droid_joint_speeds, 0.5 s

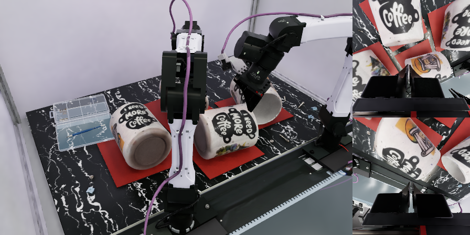R joints 64 87 84 -67 9 38, 136 -34 199, 29 21 -93, 45 -89 -7, 0. L joints -36 96 88 -51 3 -11, 310 64 186, 38 -34 -86, -46 -88 15, 0. Camera -424 576 752, 69 -41 -60, -52 -85 0

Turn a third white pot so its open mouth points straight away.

[0.31, -0.05, -0.32, 0.27, 0.07, 0.01, 1.00, -0.11, 0.03, -0.09, 0.16, -0.07, -0.03, 1.00]
